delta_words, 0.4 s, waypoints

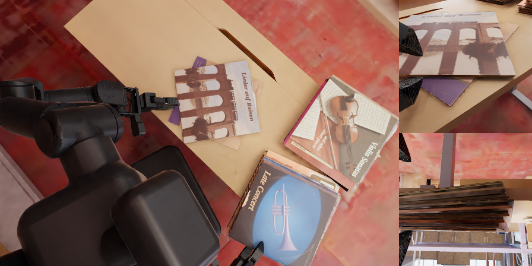R 241 1222 -222, 65 28 71, 18 -96 21, 95. L -97 1191 306, 74 67 11, -66 75 -10, 33. Camera 1232, 0 99 16, 100 0 0

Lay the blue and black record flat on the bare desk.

R left 25 down 9 near 23 tipnear 1 tipleft 1 close 1 L left 2 down 1 near 1 tipleft 1 open 1
